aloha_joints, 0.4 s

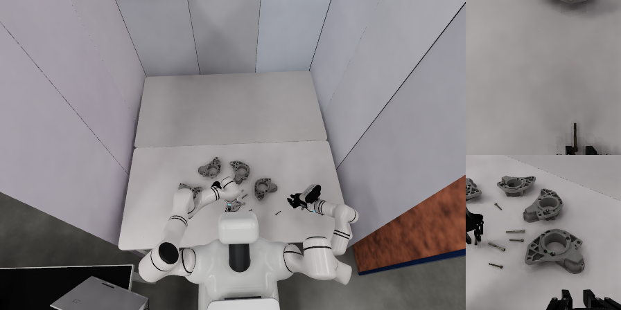R joints -4 110 -62 -98 -116 -88 119, 321 -272 144, 48 47 -74, 67 -74 -4, 20. L joints -70 -119 136 47 122 72 60, 311 26 25, 0 0 -100, 86 -51 0, 19. Camera -110 17 1386, 48 -1 -88, -3 -100 -1
[-1.217, -2.083, 2.366, 0.829, 2.128, 1.263, 1.054, 0.30, -0.065, 1.914, -1.085, -1.712, -2.028, -1.538, 2.084, 0.32]

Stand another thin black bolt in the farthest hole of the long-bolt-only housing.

[-1.213, -2.106, 2.370, 0.781, 2.128, 1.232, 1.078, 0.31, -0.065, 1.914, -1.085, -1.712, -2.028, -1.538, 2.084, 0.31]
